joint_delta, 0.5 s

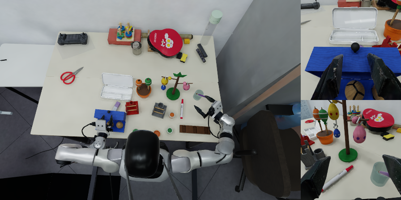R joints -35 -86 65 27 99 -31 61, 324 -279 151, 69 71 -17, 72 -70 -1, 82. L joints 32 109 -42 -40 -50 -59 50, 217 237 112, 96 -3 -29, -4 -100 0, 38. Camera -5 -18 1004, 35 2 -94, 6 -100 0

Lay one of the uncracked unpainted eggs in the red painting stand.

R500500500500500500500501 L523302461466772708623514
